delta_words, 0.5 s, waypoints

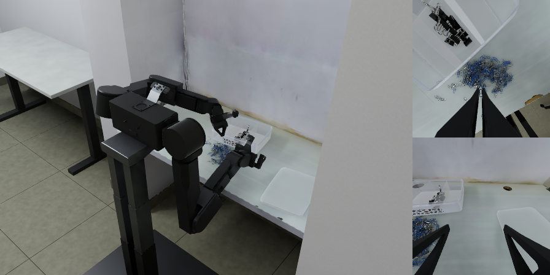R 228 1094 1461, 61 36 71, 76 -1 -65, 99. L 81 1100 1638, 24 97 2, 24 -4 -97, 6. Camera 1214, 0 56 83, 100 0 0

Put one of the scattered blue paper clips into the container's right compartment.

L right 146 down 1 away 18 tipnear 10 ccw 26 tipright 13 close 1
